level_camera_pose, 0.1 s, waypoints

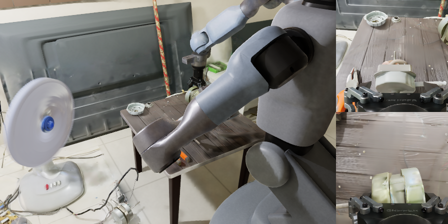R 147 726 1284, -1 100 -8, -55 6 83, 93. L 86 699 1021, -37 72 59, 84 -1 54, 103. Camera 1196, 0 53 85, 100 0 0
R537681571499600492445506583093 L521675505463572559584499554103

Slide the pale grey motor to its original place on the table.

R538686572500600493445506583057 L517680510462571559584500555103
